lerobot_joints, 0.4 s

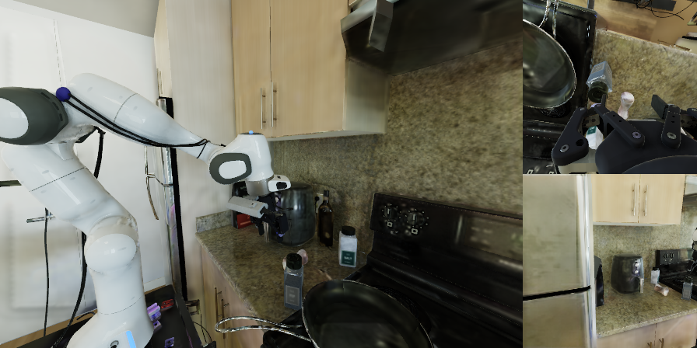R joints -2 -27 -26 -146 -6 132 -34, 406 -200 236, 22 3 -97, -15 99 -1, 79. Camera 27 -647 530, 61 78 -14, 79 -61 -2
{"j1.pos": -2.1, "j2.pos": -27.3, "j3.pos": -26.1, "j4.pos": -145.6, "j5.pos": -5.9, "j6.pos": 132.0, "j7.pos": -33.5, "grip.pos": 89}

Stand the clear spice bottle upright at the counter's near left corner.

{"j1.pos": 2.3, "j2.pos": -19.3, "j3.pos": -34.6, "j4.pos": -140.2, "j5.pos": 0.9, "j6.pos": 136.1, "j7.pos": -47.3, "grip.pos": 89}
